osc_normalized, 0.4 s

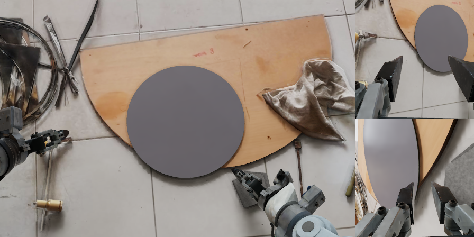R 391 -102 39, 63 46 -62, -44 -45 -78, 22. L 430 302 328, 43 -36 -83, 7 -90 43, 55. Camera 134 63 1331, 31 -2 -95, -5 -100 0

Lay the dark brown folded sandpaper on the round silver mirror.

[-0.098, -0.075, 0.092, -0.296, 0.089, 0.292, -0.05, 0.000, 0.000, 0.000, 0.000, 0.000, 0.000, -0.08]
